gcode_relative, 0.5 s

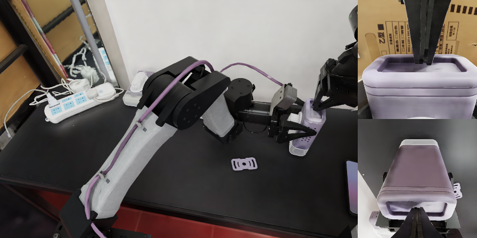R 327 -223 162, 7 21 -98, -98 18 -3, 0. L 328 -222 108, -18 -98 8, -98 18 0, 72. Camera -81 0 562, 64 17 -75, 16 -98 -8

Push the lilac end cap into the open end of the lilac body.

T1 G91 G1 X0.7 Y-2.1 Z53.5 A0.3 B-2.6 C-0.1 S0.0
T2 G91 G1 X0.0 Y0.0 Z0.0 A0.0 B0.0 C0.0 S31.0
